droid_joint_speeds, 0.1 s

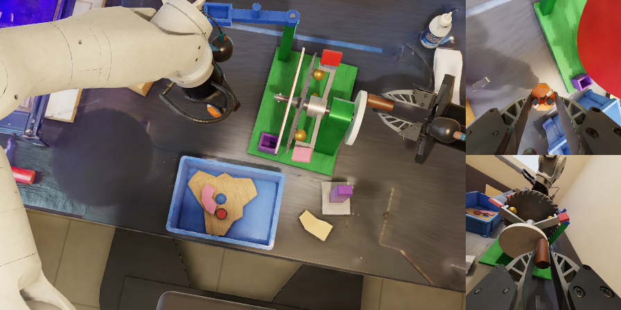R joints -33 -24 6 -76 39 -42 42, 455 -186 158, 28 90 -33, 86 -8 50, 22. L joints -12 -62 46 -86 -134 43 7, 432 86 70, -3 -24 -97, -48 -85 23, 38. Camera 107 1 1068, 23 4 -97, 18 -98 0

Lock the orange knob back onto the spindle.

[0.00, 0.00, 0.00, 0.00, 0.00, 0.00, 0.00, 1.00, 0.10, 0.46, -0.07, -0.06, 0.31, -0.12, -0.69, 1.00]
